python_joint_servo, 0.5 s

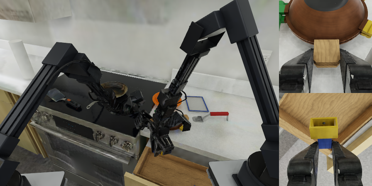R joints 37 33 36 12 19 99, 243 -80 26, -5 7 -100, -97 -25 3, 17. L joints -30 59 -2 79 -45 -36, 411 -99 33, 9 -86 -51, -99 -11 0, 34. Camera -186 16 596, 84 -6 -54, -8 -100 0
right.servo_j([0.649, 0.576, 0.634, 0.217, 0.333, 1.730])
right.gripper.move(0.017)
left.servo_j([-0.516, 1.034, -0.031, 1.386, -0.787, -0.624])
left.gripper.move(0.034)

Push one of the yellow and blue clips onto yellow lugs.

right.servo_j([0.561, 0.551, 0.562, 0.264, 0.494, 1.219])
right.gripper.move(0.000)
left.gripper.move(0.000)
